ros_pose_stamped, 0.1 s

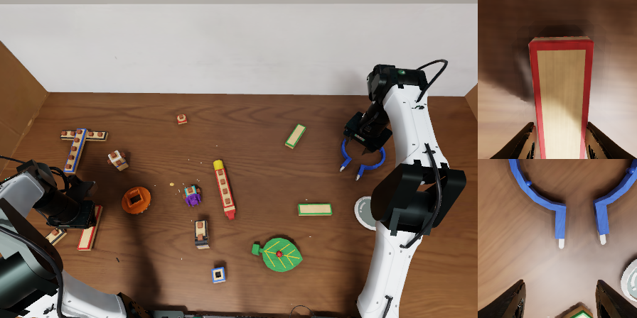R 460 -305 119, 0 0 -100, -67 -74 0, 45. L 242 453 32, -3 -2 -100, 2 -100 2, 32. Camera 54 4 754, 49 3 -87, 3 -100 -2
right_pose: {position: {x: 0.4600, y: -0.3054, z: 0.1187}, orientation: {x: -0.933, y: 0.359, z: 0.002, w: 0.000}}
right_gripper: {position: 0.0454}
left_pose: {position: {x: 0.2421, y: 0.4531, z: 0.0322}, orientation: {x: 1.000, y: 0.012, z: -0.015, w: 0.010}}
left_gripper: {position: 0.0316}

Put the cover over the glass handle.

right_pose: {position: {x: 0.4608, y: -0.3062, z: 0.1217}, orientation: {x: -0.931, y: 0.364, z: -0.003, w: 0.005}}
right_gripper: {position: 0.0449}
left_pose: {position: {x: 0.2626, y: 0.4351, z: 0.0911}, orientation: {x: 1.000, y: 0.021, z: 0.016, w: -0.016}}
left_gripper: {position: 0.0000}
